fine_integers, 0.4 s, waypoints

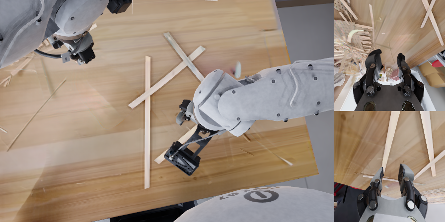R 265 -69 39, -1 -1 -100, 71 71 -1, 41. L 426 172 157, 0 0 -100, -85 -53 0, 40. Camera 181 160 857, 14 -20 -97, -17 -97 18
26470,-6913,3853,-11967,-29001,121,4065,42566,17159,15669,27419,-15285,56,4022

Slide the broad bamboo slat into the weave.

27690,1854,3517,-4748,-31096,14,4066,42571,17176,15660,27424,-15309,60,4078
